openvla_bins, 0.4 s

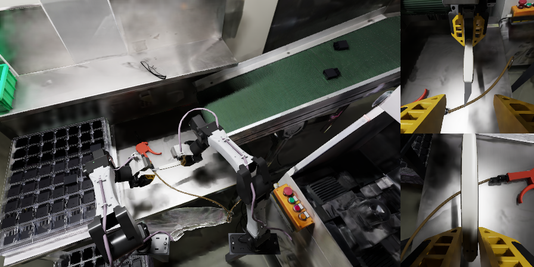R -79 122 919, -63 59 51, -41 -80 43, 16. L -204 149 847, 73 -1 68, 42 80 -43, 51. Camera 983, 2 -57 -82

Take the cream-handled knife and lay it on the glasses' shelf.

128 129 128 127 128 127 0 140 125 138 128 128 129 124
